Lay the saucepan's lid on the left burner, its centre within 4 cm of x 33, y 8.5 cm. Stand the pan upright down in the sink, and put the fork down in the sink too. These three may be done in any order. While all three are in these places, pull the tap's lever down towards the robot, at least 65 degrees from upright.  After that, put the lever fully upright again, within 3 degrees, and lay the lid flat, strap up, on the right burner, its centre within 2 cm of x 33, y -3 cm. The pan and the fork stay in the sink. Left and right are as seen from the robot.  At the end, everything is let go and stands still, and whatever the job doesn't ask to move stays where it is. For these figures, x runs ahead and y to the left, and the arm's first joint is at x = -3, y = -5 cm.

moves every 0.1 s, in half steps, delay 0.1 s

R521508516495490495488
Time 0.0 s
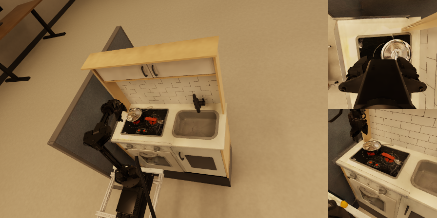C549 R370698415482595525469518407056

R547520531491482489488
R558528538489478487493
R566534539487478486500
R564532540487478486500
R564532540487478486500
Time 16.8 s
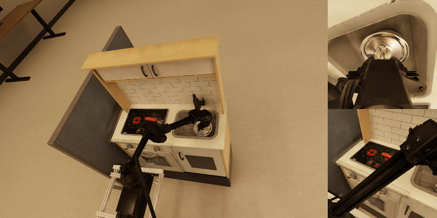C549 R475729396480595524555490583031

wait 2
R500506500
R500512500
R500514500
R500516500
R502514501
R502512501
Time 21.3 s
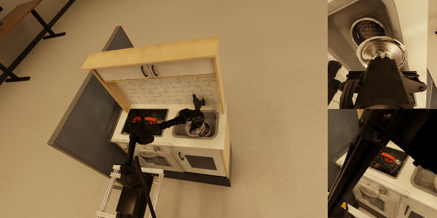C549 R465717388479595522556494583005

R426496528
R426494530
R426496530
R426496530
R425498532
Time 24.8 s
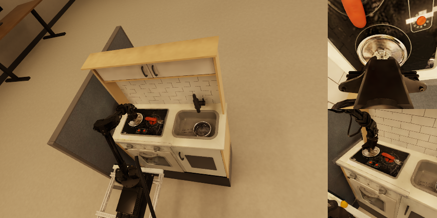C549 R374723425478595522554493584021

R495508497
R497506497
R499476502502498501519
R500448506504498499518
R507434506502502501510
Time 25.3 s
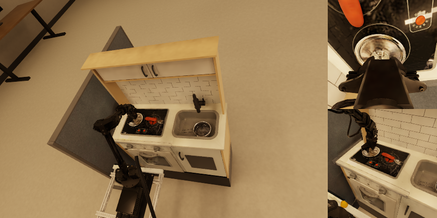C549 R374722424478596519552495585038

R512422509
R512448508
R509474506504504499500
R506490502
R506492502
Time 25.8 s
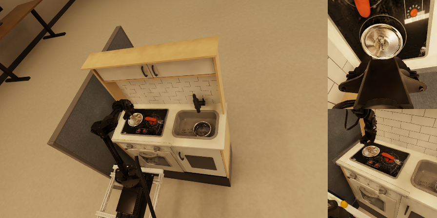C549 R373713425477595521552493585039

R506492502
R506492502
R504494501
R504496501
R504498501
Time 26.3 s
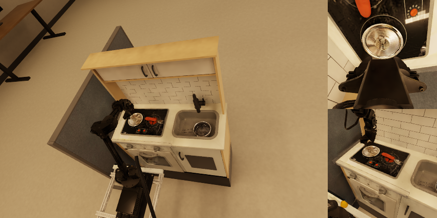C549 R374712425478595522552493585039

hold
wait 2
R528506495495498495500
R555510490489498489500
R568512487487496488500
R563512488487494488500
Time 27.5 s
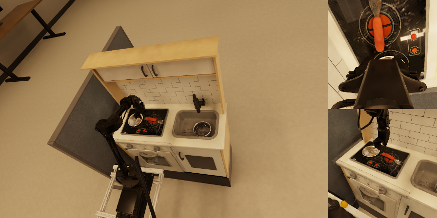C549 R394713421493599508547497588039

R527510491491494494500
R522510494493496496500
R516510496495496497500
R514512495495494497500
R510516494495492497500
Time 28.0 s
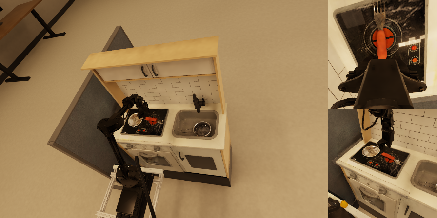C549 R399714420497600503545498589039

R509520496495494497500
R509520496497494497500
R507514498499494498500
R502510499
R500508500
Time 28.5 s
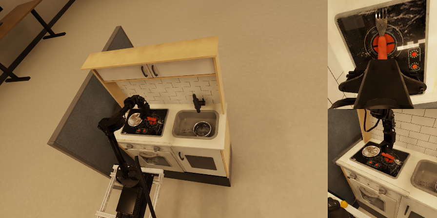C549 R401716419500600501543499590039

R498510499
R501510498
R498510499
R500506500
hold
hold
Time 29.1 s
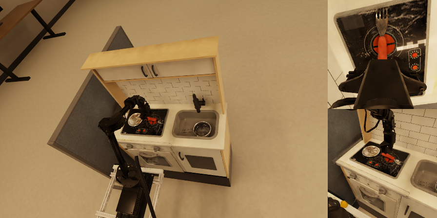C549 R401716419500600501542499591039

hold
hold
R499524496
R498546491498500501500
R499546489494500500500
R500536494
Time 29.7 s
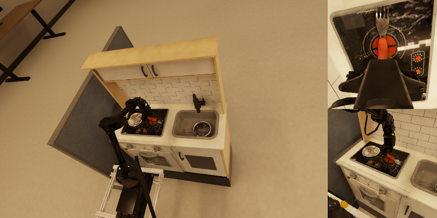C549 R401723419500600500541500591039

R498518499
R499510498
R501504498500502500460
R499502498500500500460
R499502498499500502475
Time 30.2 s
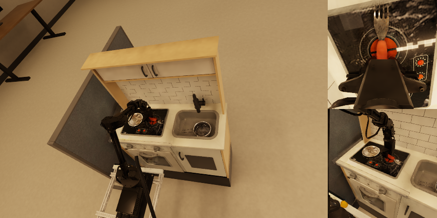C549 R401725419500600500541500591022

R499502498499502502479
R499500498500502500479
R501500498500500500479
R499476502
R500452506502502501490
R500436506
R500428508
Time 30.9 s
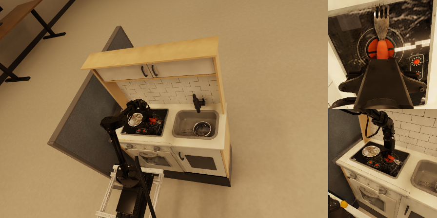C549 R401721418499600498541502591022

R500450508
R500474506
R501488504
R501488504
R501488504
R501488504
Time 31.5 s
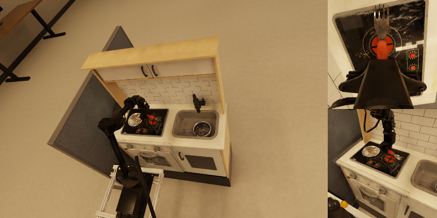C549 R401716418500600499541501591022

R501490504
R501492502
hold
hold
hold
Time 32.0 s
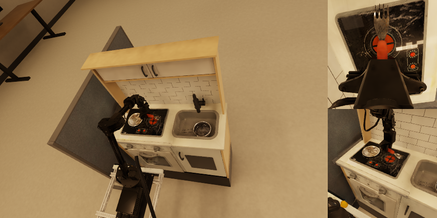C549 R401715419500600500541500591022

hold
R524504494498490499490
R552508485498482499490
R571512484498482499490
R577514483498484499490
R577514483498484499490
R577512483500482500490
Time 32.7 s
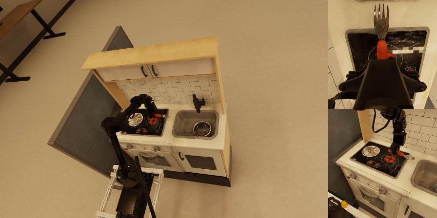C549 R417715416500600501522499598022

R578514480498482501490
R578512480498482501490
R576512481498482501490
R576514479498482501490
R574514479498482501490
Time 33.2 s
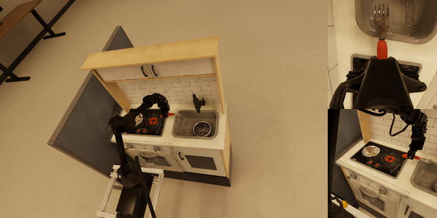C549 R433715413500600501503499600022

R574514479498484501490
R574514481498482501490
R574516479498482501490
R567530481498484499490
R561544481498486499490
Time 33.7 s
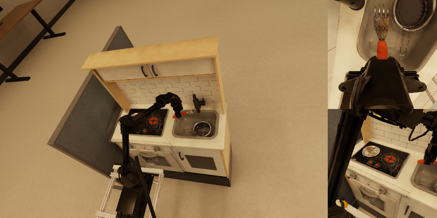C549 R452718409500600501484499599022

R535566485498492501490
R512578487
R500560492
R495552495
R497550497
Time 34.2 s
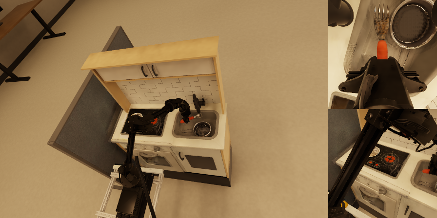C549 R456729408500600501483499599022

R495550495
R496544493
R497538495
R496532499
R499530498
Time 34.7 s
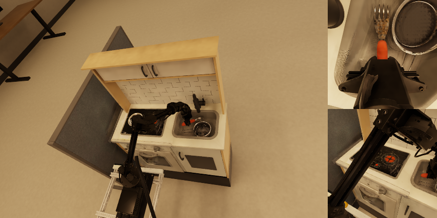C549 R455736408500600500483500598022

R500526500
R500526500
R501524502
R501520502
R501514502
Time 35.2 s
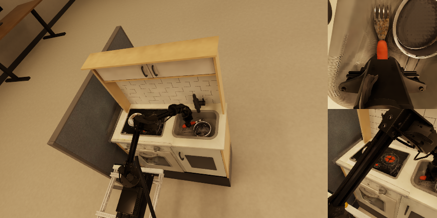C549 R455740408499600499483500598022

R500510500
R500508500
R502506501
R502506501
R502506501
R500508500
R500504500
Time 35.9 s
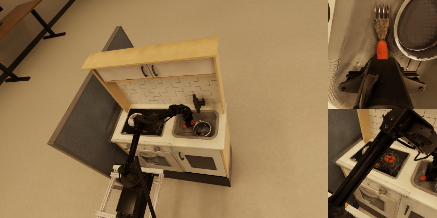C549 R455741408499600500482500598022

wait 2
R498502499501498498514
R498502499501498498511
R500502500500500500508
hold
R496500499
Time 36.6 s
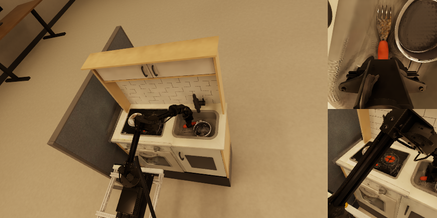C549 R456742408500600501482499598032

hold
R496470499504508501500
R496442499508518502500
R498426499510524501500
R501418502513528499500
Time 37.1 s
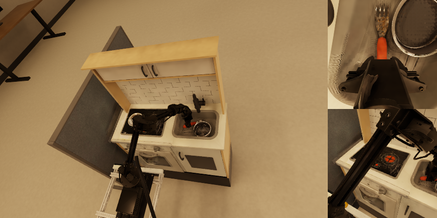C549 R455733408501600505491495599032

R506428485513530499524
R512434472515532500524
R519454453515532500514
R524472440515530500500
R538486438515528500500
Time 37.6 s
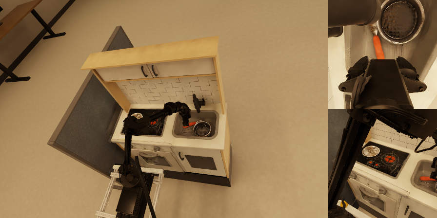C549 R458723399502599515514485598055

R549490443517524498500
R563496459523514500500
R572502472527508501500
R577504477526506503500
R574508479526504505500
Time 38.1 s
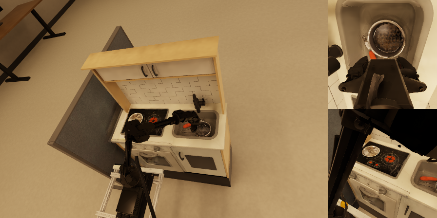C549 R471722393503594533519467592055

R568502495529502506500
R563492511533500507500
R542484536531496508500
R522478556528492510500
R506488539517492507500
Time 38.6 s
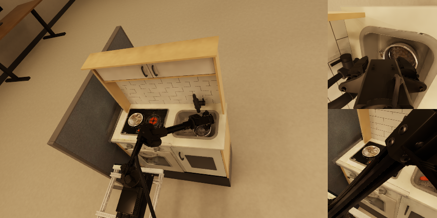C549 R484718398497582557518444581055

R504486538517492505500
R503474559525490509500
R501464566525490507500
R493464564523490508500
R486460560521488508500
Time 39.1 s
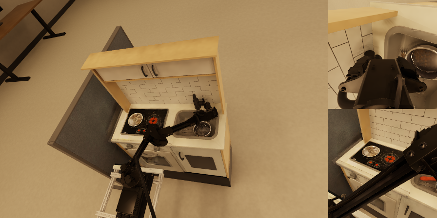C549 R486711410489570571514431571055

R482458559519490507500
R482476559509496505500
R481496561
R480516551
R481526540
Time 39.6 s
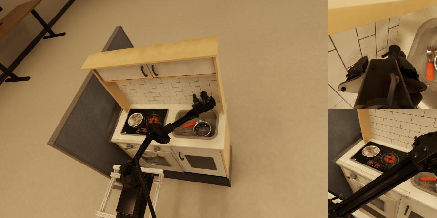C549 R482705423484563576513425565055

R490536516
R496540501499502504500
R500530485503502505500
R503520474505502503500
R500508469509500505500
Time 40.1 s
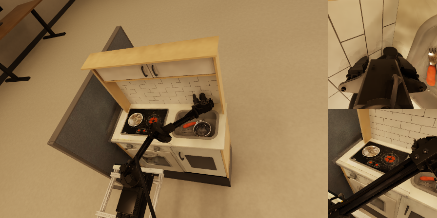C549 R480715423481562576513425565055

R499500466511496505500
R503502468511498505484
R502508469511498505484
R504516476509500505478
R505520483507502506486
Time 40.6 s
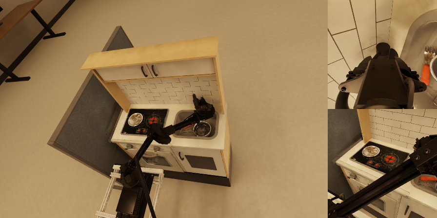C549 R479714419478554581510419557035

R504524486507500506492
R499524487503500505500
R501526490
R502522494501502502500
R503526495
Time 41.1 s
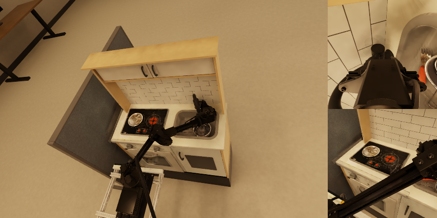C549 R480716418477551583510416554028

R504524493501502502500
R502520492
R502518494
R502518492
R502516494
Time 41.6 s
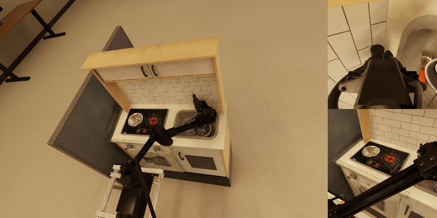C549 R480717419477549584510415552027

R502516494
R502516494
R502514492
R502512494
R501510496
R501506498
R501506498
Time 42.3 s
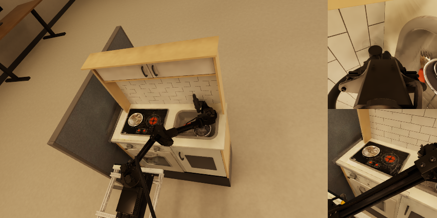C549 R480718418478549584511415552027

hold
hold
hold
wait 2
R496458515501496496500
R494418529504494493500
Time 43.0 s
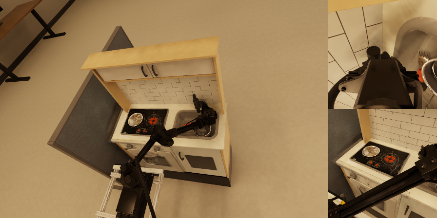C549 R481718418478551583512417554027

R494410529510494492500
R498410524517496492500
R499418527515498492500
R501420534515500492500
R500426539515502490500
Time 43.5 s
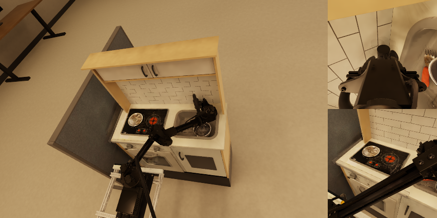C549 R482710420480549585511415552027

R497436541515504490500
R496442538515502490500
R495450534512500493500
R497458532510500494500
R497466532507500496500
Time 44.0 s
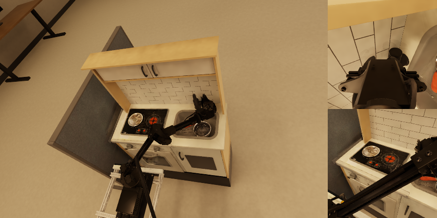C549 R484707423485546587510413548027

R498472531507500498500
R497476528507500498500
R494476523505500497500
R492476521505498495500
R492474521505498495500
